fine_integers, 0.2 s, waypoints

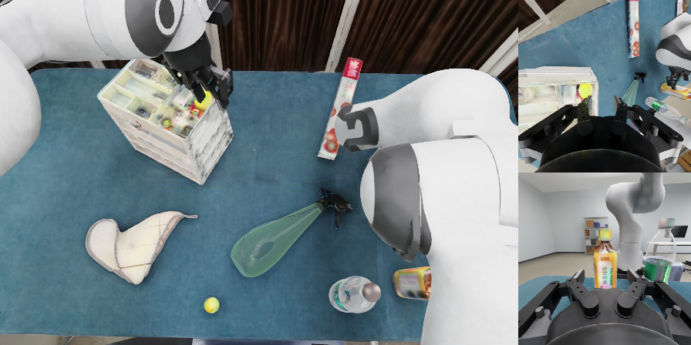R 293 -342 119, -99 -15 -5, -15 99 0, 85. L 528 94 280, -12 -20 -97, -43 -87 23, 45. Camera 164 -11 855, 36 1 -93, 5 -100 1
29300,-34189,11916,1185,-16172,1135,8497,52790,9441,28047,28382,-6569,-1008,4537

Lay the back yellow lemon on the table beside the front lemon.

29305,-34197,11911,1187,-16170,1136,8500,54364,10050,25995,28326,-6570,-837,4544
